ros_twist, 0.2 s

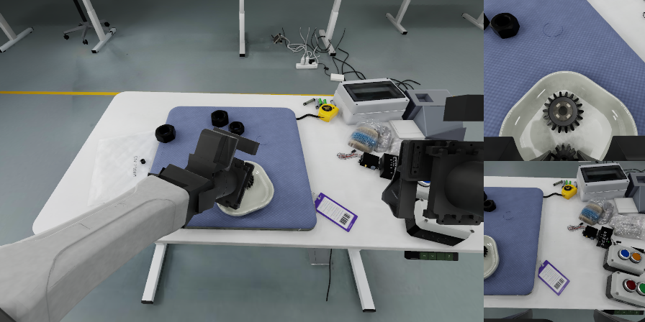R 343 -244 223, 75 1 -66, 1 -100 0, 74. L 448 46 51, 62 -29 -73, -43 -90 0, 28. Camera 141 8 548, 64 3 -77, 4 -100 -1

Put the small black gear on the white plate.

right_twist: {linear: {x: 0.000, y: 0.000, z: 0.000}, angular: {x: 0.00, y: 0.00, z: 0.00}}
right_gripper: {position: 0.074}
left_twist: {linear: {x: 0.000, y: 0.000, z: 0.000}, angular: {x: -0.01, y: 0.00, z: 0.00}}
left_gripper: {position: 0.000}
